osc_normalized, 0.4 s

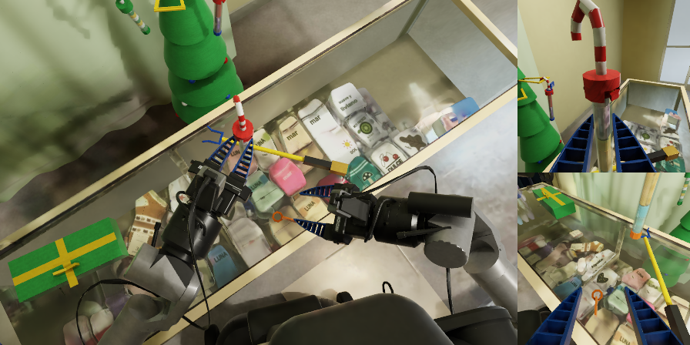R 285 -95 123, 42 75 -51, 87 -49 0, 54. L 418 1 250, 73 -68 -1, -68 -73 1, 22. Camera 186 31 910, 25 -6 -97, -25 -97 0

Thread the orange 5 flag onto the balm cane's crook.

[-0.131, -0.069, -0.150, -0.023, -0.010, -0.007, -0.07, 0.000, 0.000, 0.000, 0.000, 0.000, 0.000, 1.00]
